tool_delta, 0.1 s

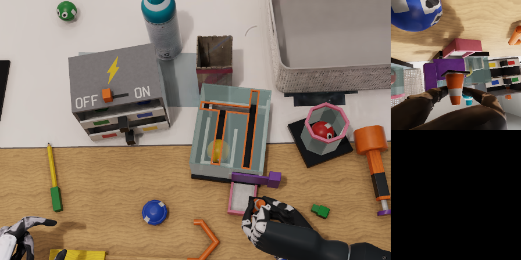R 55 801 200, -32 44 84, -95 -12 -30, 15, tips -16 97 167, -15 138 176, -33 104 137, -39 104 115, -53 104 115. L -270 748 127, 96 10 25, -18 -46 87, 42, tips 42 102 150, 42 168 146, 50 117 107, 63 116 91, 86 113 82. Camera 876, -6 92 38, 100 6 0

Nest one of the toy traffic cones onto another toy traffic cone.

R499448453498501498485t500500500 L534483487519521483498
